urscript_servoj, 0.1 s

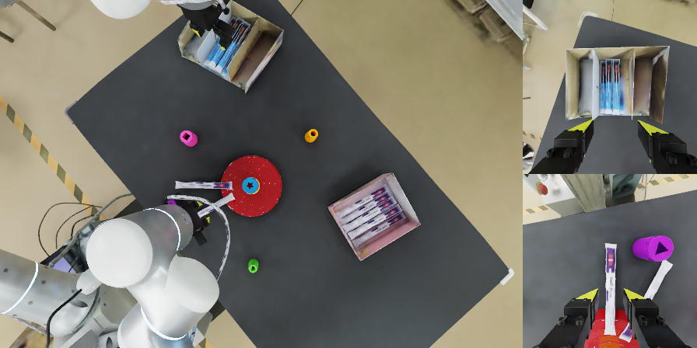R joints 24 -55 11 120 -69 33 -72, 440 45 58, 15 -2 -99, 18 98 0, 34. L joints -17 -50 33 62 22 19 -21, 745 349 153, 0 0 -100, 33 -94 0, 59. Camera 601 -7 845, 3 4 -100, 77 -64 0
servoj([0.4196, -0.9687, 0.2002, 2.0998, -1.2096, 0.5765, -1.2621]) # right
rq_move(154) # right
servoj([-0.3025, -0.8725, 0.5763, 1.0885, 0.3769, 0.3352, -0.3728]) # left
rq_move(77) # left

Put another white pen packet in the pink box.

servoj([0.4029, -0.9882, 0.1781, 2.0979, -1.2467, 0.5990, -1.2514]) # right
rq_move(150) # right
rq_move(75) # left
